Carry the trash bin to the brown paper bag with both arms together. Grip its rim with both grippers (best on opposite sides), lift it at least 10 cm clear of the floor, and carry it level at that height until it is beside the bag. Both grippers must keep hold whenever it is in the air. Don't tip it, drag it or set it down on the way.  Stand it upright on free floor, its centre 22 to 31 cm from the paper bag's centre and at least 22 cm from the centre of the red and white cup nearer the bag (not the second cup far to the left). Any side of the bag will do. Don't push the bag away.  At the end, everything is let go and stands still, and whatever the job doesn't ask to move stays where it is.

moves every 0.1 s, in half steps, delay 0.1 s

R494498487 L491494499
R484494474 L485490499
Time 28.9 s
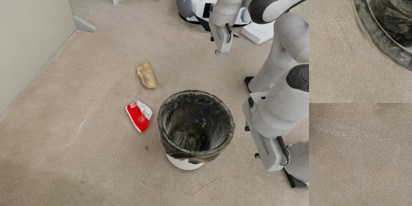C554 R561637421498600499494501600078e677553429 L572640314503600501493500600078e684553323

R472492450497500499500 L469484496503500501500
R460492427 L456480494
R451494409494502496500 L445482494
R444500401494502494500 L438486492506500498500
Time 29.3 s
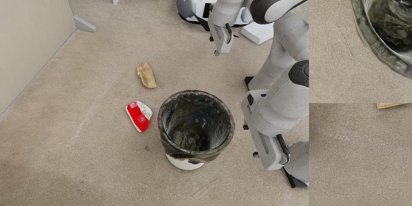C554 R558634416496600499493500600078e676552429 L568637314500600501493499600078e683552322

R440504400493502492500 L434492493507500495500
R439506403493502492500 L430496493507500495500
R439508403491502493500 L428500495509502495500
R441508402491502493500 L427500496509502497500
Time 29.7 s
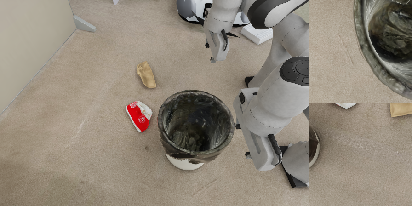C554 R551633404497600498492502600078e667549428 L561634312500600501492499600078e676550322

R442508401492502494500 L425502498509502497500
R442508401494502494500 L425504498510502499500
R444508399494502494500 L426504500510502499500
R444508399491504493500 L426506500510502499500
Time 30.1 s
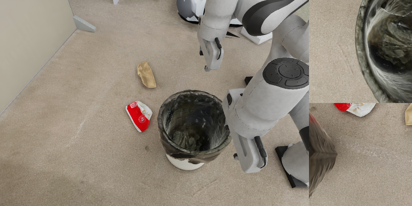C554 R544632392497600496492503600078e656547426 L552632311499600503492497600078e667547321

R457510424491504493500 L444508503508502499500
R459510430494504494500 L446508504508502499500
R463510437494504494500 L451508504508502499500
R465508436494504494500 L453508504508502499500
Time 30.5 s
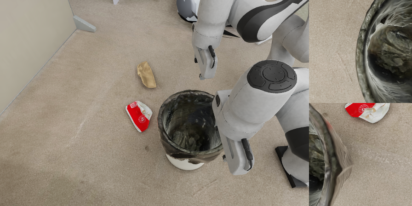C554 R538632382498600495492505600078e647546424 L545632310499600504492496600078e660546320

R473508448494502496500 L461508505508502499500
R477510451494502496500 L466510506508502497500
R480510456494504496500 L468510507508502497500
R481510458494504496500 L470510506508502499500
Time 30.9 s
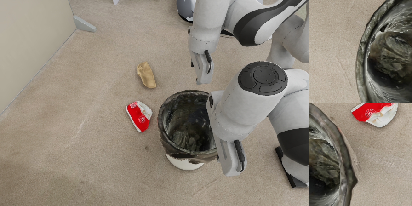C554 R535632377499600494491506599078e642546422 L541632309499600505492495600078e656546320

R484510459494504496500 L470510506508502499500
R484510461494504496500 L472510505506502500500
R484510461494504496500 L475510507506502500500
R485510463494504496500 L475510507506502500500
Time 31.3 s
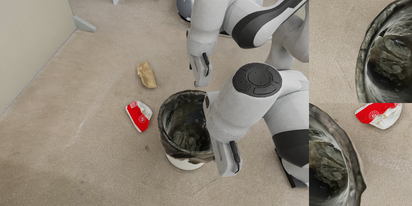C554 R533632373499600494491506599078e640546421 L538632309499600506492494599078e653546319

R485510463494504496500 L475510507506502500500
R487510469494504496500 L479508507506502498500
R491512474494504496500 L481510507506502498500
R495512479494504496500 L484510508506502498500
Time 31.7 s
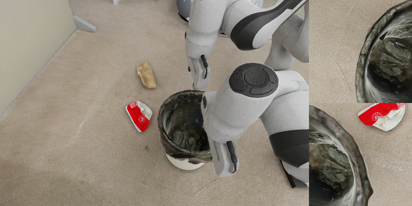C554 R532632371499600493491507599078e638546421 L537632309499600506492494599078e652546319

R495510480496504495500 L488510508506502498500
R495510480496504495500 L488510508506502498500
R495508480494502496500 L490508508506502498500
R496508482496502495500 L489508506506502498500
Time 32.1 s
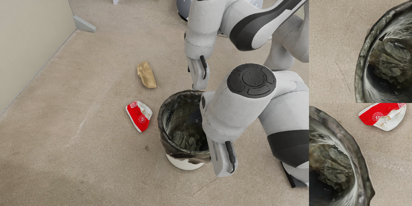C554 R531632370499600493492507599078e637546420 L536632309499600506492493599078e651546319

R496506489 L492506503
R498504494 L496504501
hold
hold
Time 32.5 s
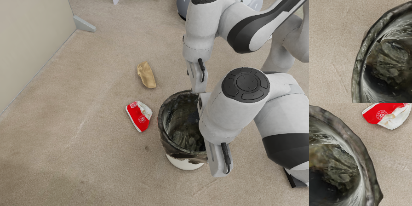C554 R530634368501600491493509599078e635547420 L535633310500600508492492599078e649546319

R503496503 L503496501
R503496503 L504496501
R504496505 L504496501
R504498505 L504498501
R506498504 L504498501
R506498504 L504498501
R506498504 L504498501
R506518504500500500473 L505518502500500500474
R508538506501500502473 L508540504500500500474
R508560506501500502488 L508560504500500500489
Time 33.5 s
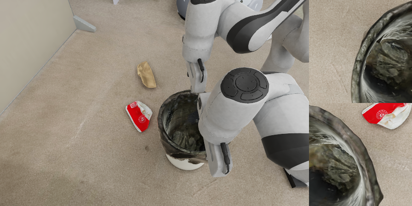C554 R531634368502600491493509599052e634547420 L535634310500600509492491599052e648546319

R506576506499500503510 L506576504501500502510
R503584503 L501586504
R500584500 L499584503
R497566499 L498566501
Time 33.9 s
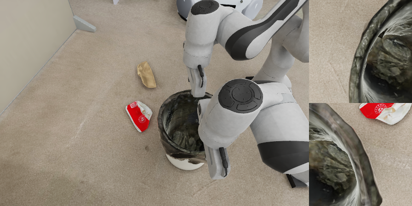C554 R532642370502600492494508599052e633547419 L536642310501600509492491599049e646546319

R497558497 L498556501
R497550497 L496548501
R497544497 L496544501
R497542497 L498542501
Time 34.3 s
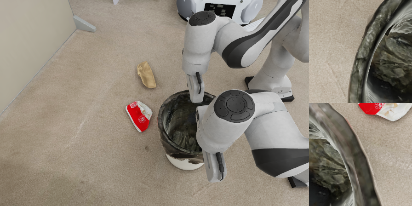C554 R532649370502600492494509599052e629547419 L536649310501600509492491599049e643546319

R497538497 L498540501
R497536497 L498536501
R499530496 L498530501
R499530496 L496528501
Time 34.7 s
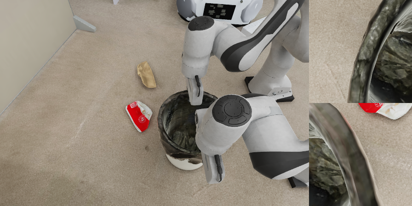C554 R532653370502600491495509599052e628548418 L536653310501600509492491599049e641546319

R499530496 L496530501
R497532497 L496532501
R497528497 L498530501
R497524497 L498524501
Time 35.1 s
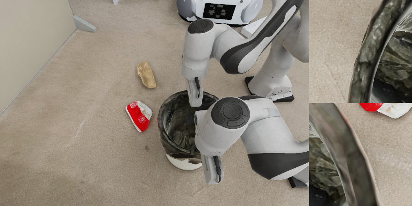C554 R532655370502600491495509599052e627548418 L536655310501600509492491599049e640547318

R497520497 L498520501
R497516497 L498516501
R499514498 L498514501
R500508500 L498514501
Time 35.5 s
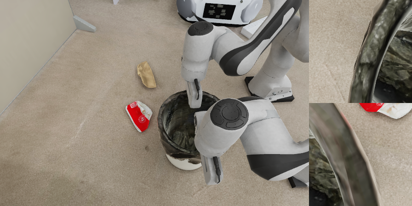C554 R532657369501600491495509599052e626548418 L536656310501600509492491599049e639547318

L498514501
L501510502
L500506500
hold
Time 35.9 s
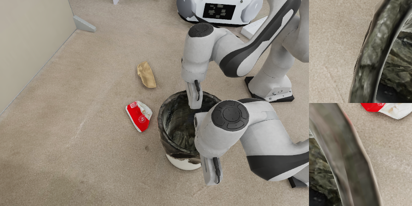C554 R532658369501600491493509599052e625548417 L536658310499600509492491599049e638547318

hold
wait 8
R500498500502500499495 L500498500500500500495
R500498500502500499495 L500498500500500500495
R500498500502500499490 L500498500500500500490
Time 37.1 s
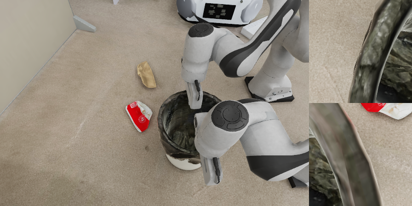C554 R532658369501600491493509599045e625548417 L536658310499600509493491599043e638547318

R500498500502500499490 L500498500500500500490
R499498503502500499490 L500498500500500500490
R499498503502500499490 L500498500500500500490
R499498503502500499490 L500498500500500500490
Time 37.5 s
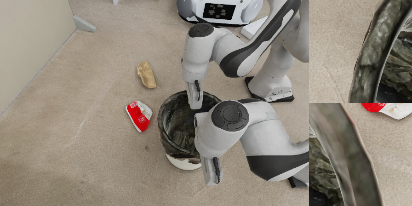C554 R532658369501600491493509599025e625548417 L536658310499600509493491599025e638547318

R500498500502500499492 L500498500500500500490
R500500500500500500495
R500500500500500500493 L500498500500500500492
hold
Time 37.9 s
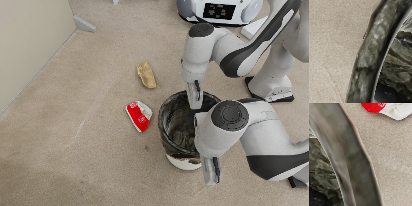C554 R532658369501600491493509599008e625548417 L536658311499600509493491599006e638547318

hold
hold
hold
R501500502500500500496 L499498498498500501496
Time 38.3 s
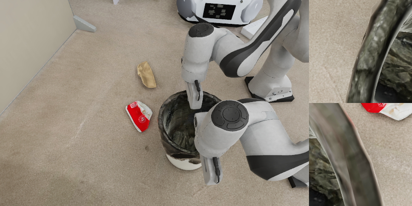C554 R532658369501600491493509599004e625548417 L536658311499600509493491599004e638547318

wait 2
R501502502500500500505
hold
R501486502 L499486498500500500505
R500472500 L500472500
R500450500 L500450500
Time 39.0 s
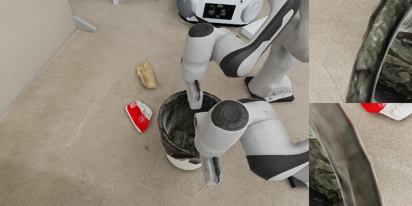C554 R532657369501600491493509599004e626548417 L536658311499600509493491599004e639547319

R502428499 L500428500
R502414499 L502416499
R506408498 L501410497
R506408498 L503410497
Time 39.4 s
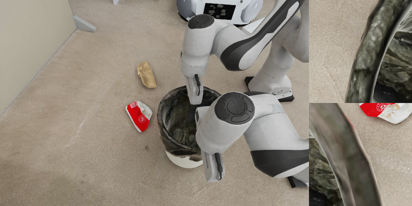C554 R531649369501600491493509599004e629548418 L536649311499599510493490599003e643546319

R508412497 L502414495
R508414497 L502416495
R505416496 L502418493495496498500
R505418496 L502418493495496498500
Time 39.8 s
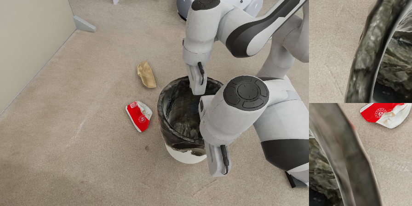C554 R531637370500600492493508599004e635547420 L536637312498599512494488599003e649546319

R505418496 L502418493494496496500
R505440496 L502440493494496496500
R504464494 L502464493494496496500
R504484494 L502486493494496496500
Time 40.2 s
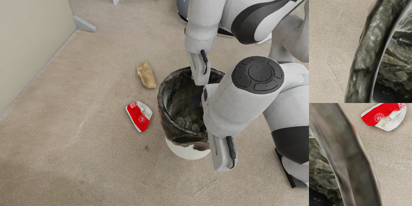C554 R531626370500600492493508599004e638546421 L536626312498599512495488599003e653546319

R504496494 L502496493494496496500
R504498494 L502498493494496496500
R504498494 L502498493494496496500
R502498495 L502498493494496496500
R503498497 L500498494495496498500
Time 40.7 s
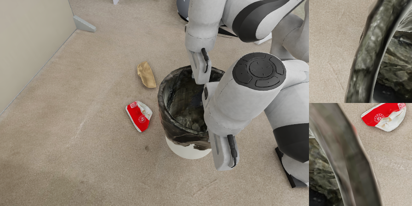C554 R531625370500600492492508599004e638546421 L536625311499599511494489599003e653546319

R501498497 L498498494
L497498497
L497500497
L497500497
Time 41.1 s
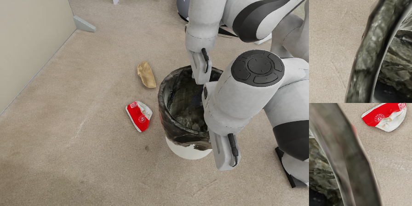C554 R531625369500600492492508599004e638546421 L536625311499600509493491599003e653546319

L497502497
L497502497
L497502499
L497502499
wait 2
R503500514 L498502513
R504500528 L499502528
R506500555 L502502554
R508498578 L504502577
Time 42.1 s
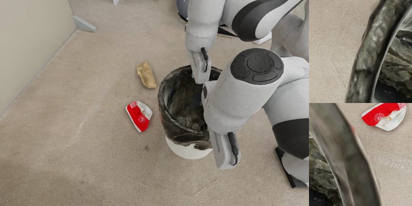C554 R531625370501600491493509599004e639546421 L536625312500600509492491599003e653546319

R512498595 L507502593
R515498603 L510502602
R517498604 L513502604
R518498602 L514502601505502502500
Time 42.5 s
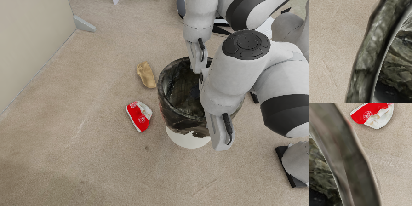C554 R531625382502600491494509599004e641546423 L536625324500600507492493599004e653546321

R518498600 L516502600507500502500
R518496600499496504500 L516502600508500504500
R516496600501496504500 L516502600508500504500
R516496600502496506500 L516502600508500504500
